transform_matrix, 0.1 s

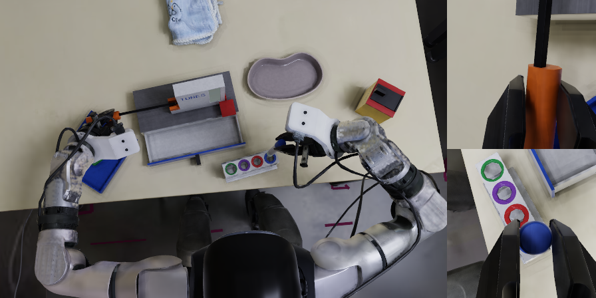R 231 -91 157, 9 72 -69, 95 -28 -16, 16. L 331 260 74, 69 -29 -66, -71 -10 -70, 18. Camera 114 31 921, 15 -1 -99, -7 -100 0
right matrix: 0.308 0.947 0.092 0.231 0.634 -0.276 0.723 -0.091 0.709 -0.165 -0.685 0.157; gripper: 0.016
left matrix: -0.138 -0.707 0.694 0.331 -0.952 -0.097 -0.289 0.260 0.271 -0.701 -0.660 0.074; gripper: 0.018

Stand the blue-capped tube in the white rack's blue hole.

right matrix: 0.221 0.970 0.100 0.228 0.692 -0.228 0.685 -0.090 0.687 -0.082 -0.722 0.157; gripper: 0.000
left matrix: -0.137 -0.708 0.693 0.331 -0.953 -0.097 -0.288 0.260 0.271 -0.700 -0.661 0.074; gripper: 0.000
